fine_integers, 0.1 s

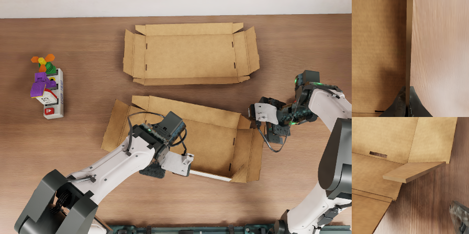R 323 -215 34, 2 55 -83, 100 -2 1, 90. L 205 95 39, 1 1 -100, -97 22 -1, 3. Camera 33 30 886, 35 1 -94, -1 -100 -1
32253,-21544,3447,-19087,-18821,-5891,9003,20453,9484,3920,-19498,24446,47,291

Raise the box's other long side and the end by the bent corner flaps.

33298,-20138,3294,-17499,-20807,-4415,8965,20280,9682,3121,-19682,24423,426,0
